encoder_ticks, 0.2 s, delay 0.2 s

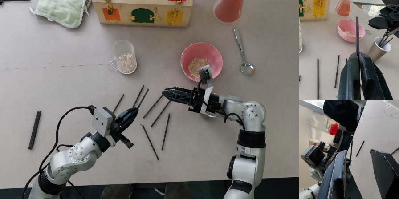R joints -57 -35 2 28 100 79 10, 337 -32 196, 24 96 -11, 34 -19 -92, 28. L joints -22 46 0 -42 -91 48 23, 287 53 175, 71 -66 -24, -58 -74 33, 3. Camera 158 2 860, 23 2 -97, 4 -100 -1
1399,1646,2067,2367,3181,2948,2164,28,1799,2571,2048,1573,1013,2597,2306,3

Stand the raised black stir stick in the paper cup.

1392,1649,2069,2365,3195,2950,2159,29,1800,2567,2047,1574,1008,2593,2304,0
